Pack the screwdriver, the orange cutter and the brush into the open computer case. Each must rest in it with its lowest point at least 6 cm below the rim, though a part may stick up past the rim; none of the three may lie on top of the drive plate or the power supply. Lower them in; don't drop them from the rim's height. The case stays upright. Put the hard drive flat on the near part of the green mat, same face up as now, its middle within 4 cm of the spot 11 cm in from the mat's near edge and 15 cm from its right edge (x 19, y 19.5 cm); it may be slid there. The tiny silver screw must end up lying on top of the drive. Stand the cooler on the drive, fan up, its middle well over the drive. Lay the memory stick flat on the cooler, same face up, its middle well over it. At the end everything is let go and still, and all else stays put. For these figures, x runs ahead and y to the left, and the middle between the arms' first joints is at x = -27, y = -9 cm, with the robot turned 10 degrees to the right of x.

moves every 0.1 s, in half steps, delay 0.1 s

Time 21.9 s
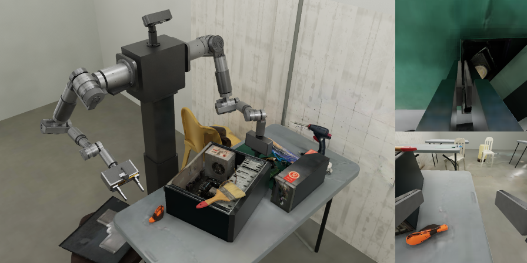C535 R428802558561533428424500436080e322782667 L581841671499600501570501429003e554790740

L471504572
L471504572
L469504572499504502498
L469504572
L472502571e461520554
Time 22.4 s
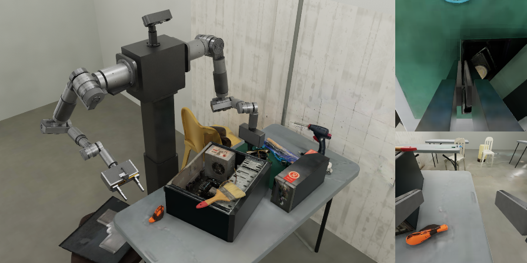C535 R428802558561533428424500436080e322782667 L574841688499600500569501428003e548795754

L473502567e458518549
L476504549
L483504534
L489506524
L492508516500504500498
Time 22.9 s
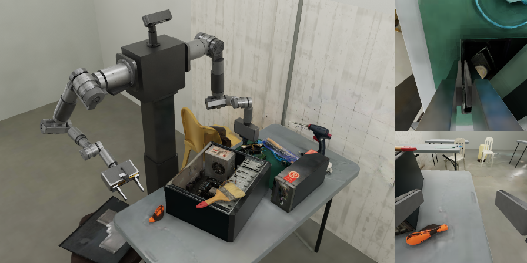C535 R428802558561533428424500436080e322782667 L569841700499600500569501428003e541798765

L495506509
L499502504e491502497
Le492502493
hold
hold
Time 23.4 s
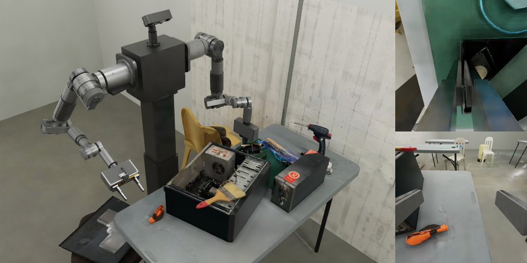C535 R428802558561533428424500436080e322782667 L569842702500600500568500427003e540799767

L501500498500500500514
L501500498500500500514
L498500499500502500505
hold
hold
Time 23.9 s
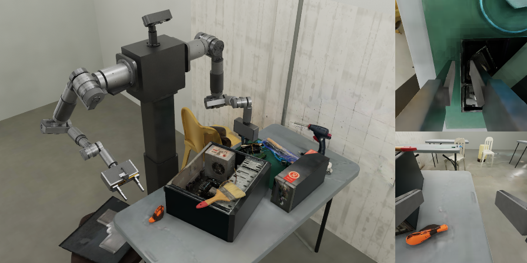C535 R428802558561533428424500436080e322782667 L569842702500600500568500427016e540799767

hold
L500484500
L500468500
L501446496
L501430496
L505416491504500506500e520488424
L509408488510500512500e530476396
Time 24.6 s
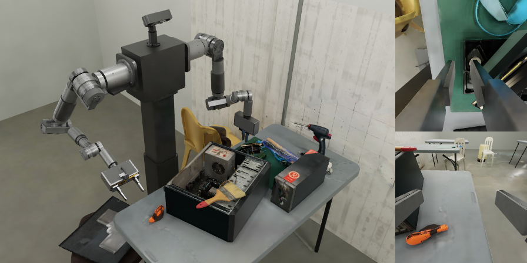C535 R428802558561533428424500436080e322782667 L569829704498600503568503427016e542798760

L510426480507498511540
L511448483504498508540
L505474491502500505540
L505492493499500502524
L501500498500500500508
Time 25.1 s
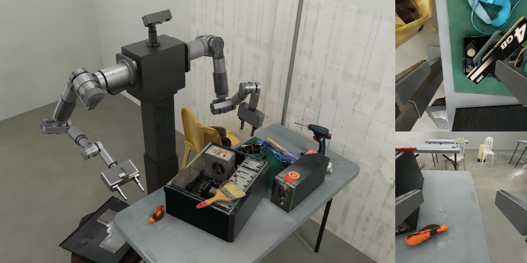C535 R428802558561533428424500436080e322782667 L570815701490599508567513427075e548793744

hold
hold
hold
R518496498499498508470
R536492496499494519470
R569478494497488531489
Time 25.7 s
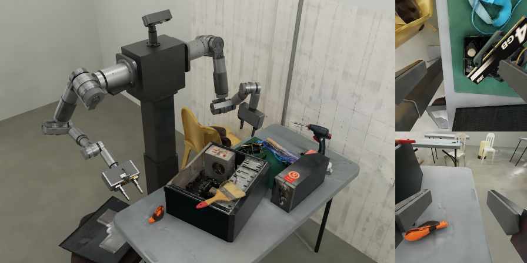C535 R429804558559538429425495434057e327784665 L570815701490599508568513427079e548793744

R593470490495484541500
R612456486497480542500
R621450485497476544500
R625446480495472543500e701528357
R626448483497470542500e697494360
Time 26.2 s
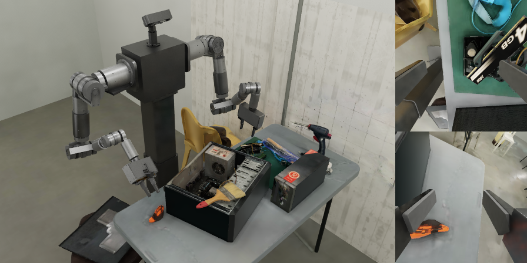C535 R456799556548565440452463421051e367798637 L570815701490599508568513427079e548793744

R625450485502468541500
R625450485502464541500
R623452486502462539500
R620454487505462538500
R618460486509460540500
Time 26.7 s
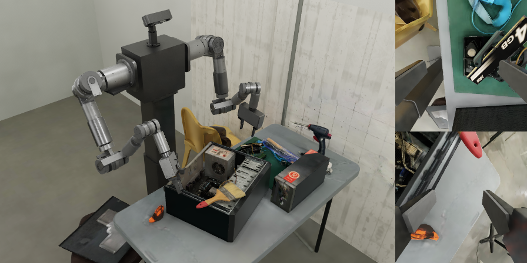C535 R486791554533585458499456410051e410784607 L570815701490599508568513427079e548793744

R619464489511456540500
R612474491512454536500
R603484492515452535500
R566500495514464526500
R535510498511476517500
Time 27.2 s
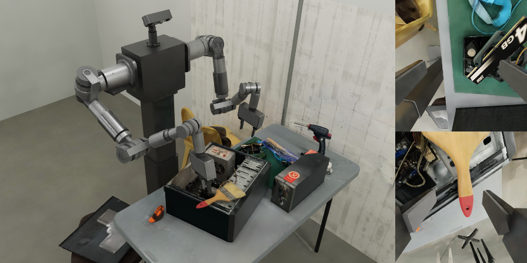C535 R510789552516596478545473415051e435759593 L570815701490599508568513427079e548793744

R515508499504488508500
R504498500
hold
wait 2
R501518492505500491500
R503534486513500483500
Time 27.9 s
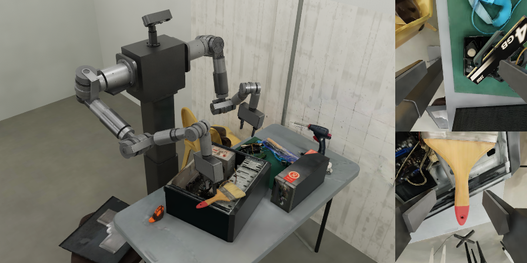C535 R514791552513598483553478418051e438753591 L570815701490599508568513427079e548793744

R499544485512502485500
R500546487508502490500
R503542493504502495500
R504536495
R502520501502500501460
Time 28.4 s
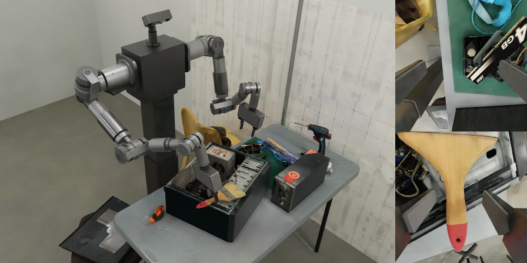C535 R516800549523597489550478416051e434759591 L570815701490599508568513427079e548793744

R499506502502498501460
R500500500500498500478
R499500497498500499489
R499500497500500500489
R498502499499500502489e505500508
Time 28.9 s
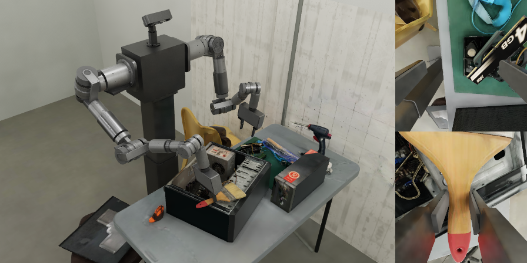C535 R516802550523597491551480416020e433760591 L570815701490599508568513427079e548793744

Re505502508
hold
hold
hold
hold
R500482500
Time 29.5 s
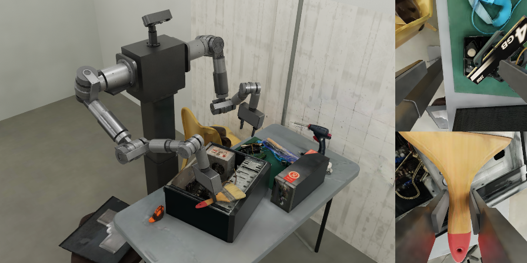C535 R516802550523597490551479416020e434759592 L570815701490599508568513427079e548793744

R500464500
R503458499498494499490
R503458499498486499490
R501476498498490499490
R501492496
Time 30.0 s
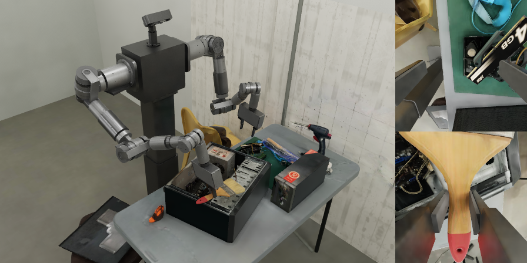C535 R516795549523597490556479420020e435757590 L570815701490599508568513427079e548793744

hold
hold
R497500520503494499490
R494500538503486499490
R489502569501474498490
R487500598500464496490
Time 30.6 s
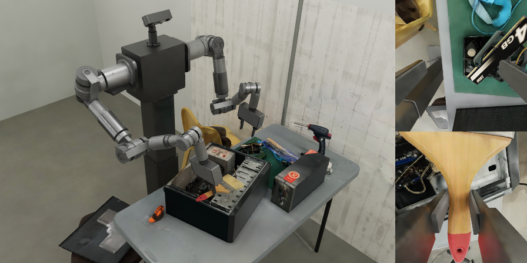C535 R514793555525597493562479425020e434759592 L570815701490599508568513427079e548793744

R484504611500460494490
R485506616500458494490
R486536595500464494490
R489566575500472494490
R492592540501484498490
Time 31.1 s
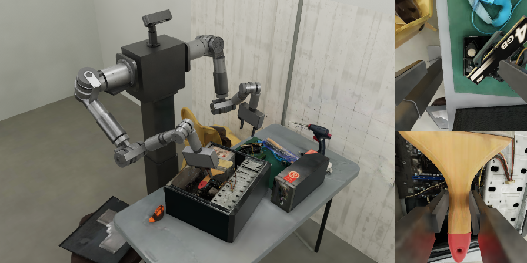C535 R512797582532595503584474452020e428772601 L570815701490599508568513427079e548793744

R494606511
R495608502502498501490
R494608504502496501490
R492600504
R494588504500498500490
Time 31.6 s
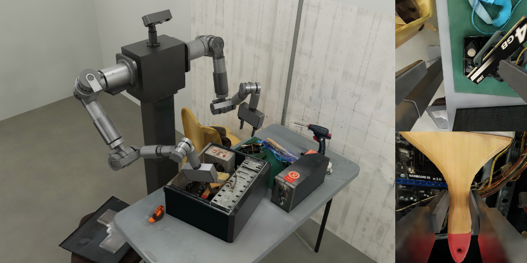C535 R512823585533594505586472457020e419782608 L570815701490599508568513427079e548793744

R495564502e478514501
R495544502e487506495
R496534499
R497530501
R497518501
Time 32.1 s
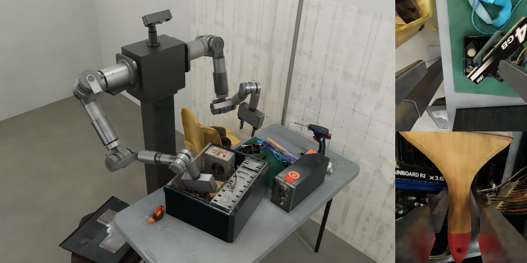C535 R511838585533594505586472458020e414786609 L570815701490599508568513427079e548793744

R499506502
R500500500502498501524
R500498500500500500524
R500500500500500500510
hold
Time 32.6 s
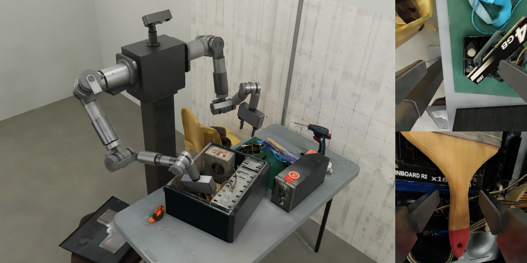C535 R511839586533594506587473458043e414786609 L570815701490599508568513427079e548793744

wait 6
R500480500
R500462500
R503432497
R503410499
R506390496
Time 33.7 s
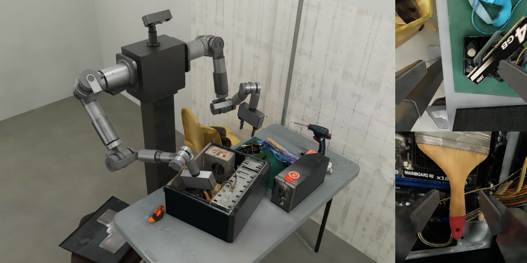C535 R509829586531595506587474459043e416784607 L570815701490599508568513427079e548793744

R504378495
R490378492506522500500
R476382489514544503500
R458416487522564504500
R445448486530580507500
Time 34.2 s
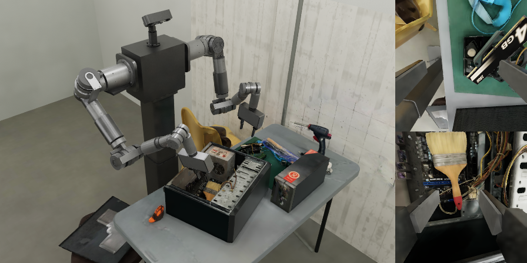C535 R504797583531595506570482431043e423777603 L570815701490599508568513427079e548793744

R438476488531582507513e493508508
R438488488531582507513e486512508
R435498486530584511500
R435500484530584511500
R437500487530584511500
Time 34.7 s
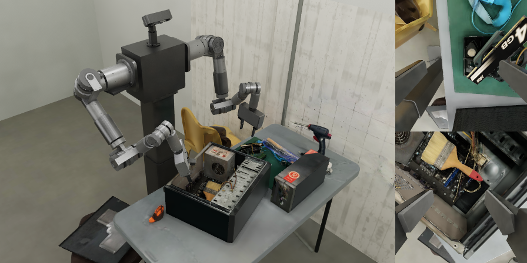C535 R486794579529595510495512401056e423778606 L570815701490599508568513427079e548793744

R436500489529584513500
R438502490529584513500e491508507
R438500488529584513500e489508502
R435500484527582514500
R435500484527584514500
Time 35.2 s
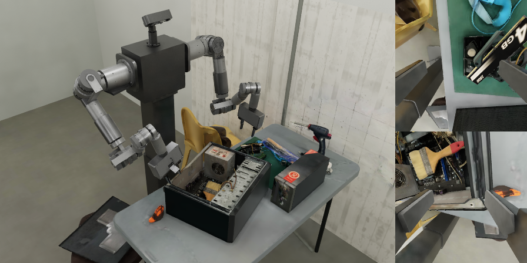C535 R468794575526595514423530444056e422780610 L570815701490599508568513427079e548793744

R437506487527584514500
R437510487528584517500
R436528489527584519500
R437544487525584518500
R455580494519560511500e473528539
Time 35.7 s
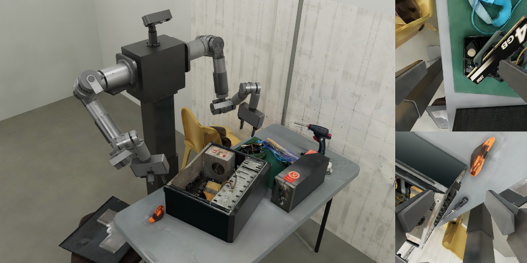C535 R452798572524596518404520519056e421781613 L570815701490599508568513427079e548793744

R473610498512534507500e461538552
R481620506507516505500
R493614508
R496584511
R497556509
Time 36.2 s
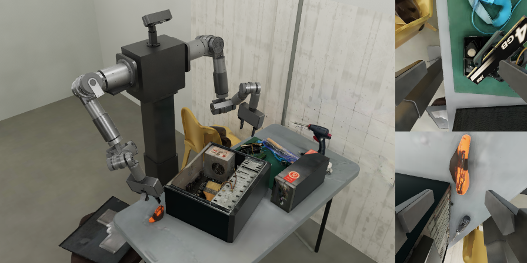C535 R446827571524595518411514543056e414788625 L570815701490599508568513427079e548793744

R499528504e477512500
R499506502e481508493
R494502498
hold
hold
